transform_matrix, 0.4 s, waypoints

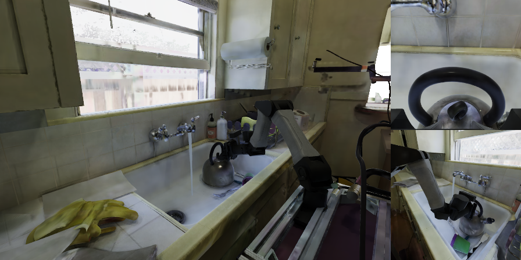R 497 -235 -19, 97 12 -23, 12 -99 -1, 45. Camera -77 617 408, 65 -72 -25, -74 -67 0
matrix: 0.229 0.117 0.966 0.497 0.016 -0.993 0.116 -0.235 0.973 -0.011 -0.229 -0.019; gripper: 0.045

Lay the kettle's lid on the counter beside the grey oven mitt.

matrix: 0.230 0.077 0.970 0.526 -0.007 -0.997 0.080 -0.238 0.973 -0.025 -0.229 -0.017
